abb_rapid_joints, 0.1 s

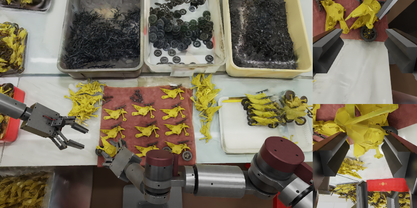R joints -29 104 18 -63 30 59 -145, 352 153 51, 38 53 -76, -84 55 -3, 40. L joints 19 48 -17 -68 -118 77 53, 385 241 95, -27 -58 -77, -95 4 30, 51. Camera 282 -30 820, 31 -1 -95, -2 -100 0
T_ROB_R: MoveAbsJ [-29.2,104.1,17.9,-63.1,30.2,59.1,-145.5], vmax, fine, tool0;
T_ROB_R: g_MoveTo 39.5;
T_ROB_L: MoveAbsJ [18.9,48.2,-17.4,-67.8,-118.2,77.3,53.1], vmax, fine, tool0;
T_ROB_L: g_MoveTo 51.0;

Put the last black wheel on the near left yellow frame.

T_ROB_R: MoveAbsJ [-29.4,104.3,17.6,-62.9,30.2,59.1,-148.3], vmax, fine, tool0;
T_ROB_R: g_MoveTo 28.6;
T_ROB_L: g_MoveTo 52.1;
